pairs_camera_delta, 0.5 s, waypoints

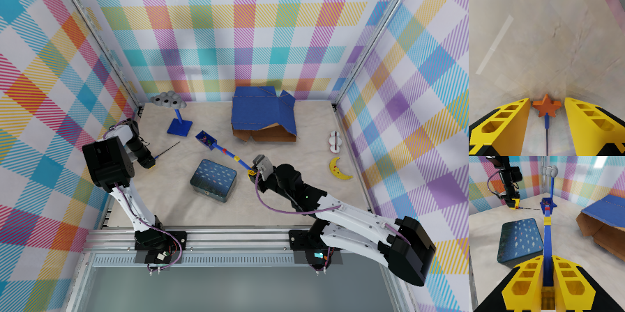R 67 57 759, -67 -33 66, 67 -66 35, 11. L -423 28 963, 0 53 85, -68 -62 39, 51. Camera 850, -2 -51 -86

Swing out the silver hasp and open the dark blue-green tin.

R: grip=-11 | L: position x=+34 y=+4 z=-66 rotation rx=+2.8 ry=+2.2 rz=+14.0 grip=-1
